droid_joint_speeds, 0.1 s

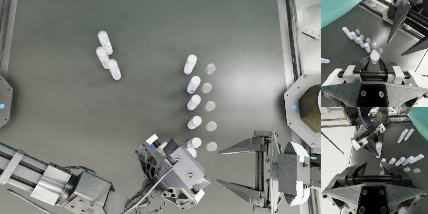R joints 51 -14 55 97 -46 -62, -150 -157 153, 8 85 -52, 100 -9 1, 49. L joints -27 32 -9 55 59 -94, -122 -83 124, 50 -57 -65, -76 -66 0, 21. Camera -137 -3 677, 21 -3 -98, 1 -100 4

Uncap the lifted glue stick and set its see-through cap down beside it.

[0.00, 0.00, 0.00, 0.00, 0.00, 0.00, 0.11, -0.01, 0.06, -0.04, -0.01, -0.05, 0.03, 0.81]
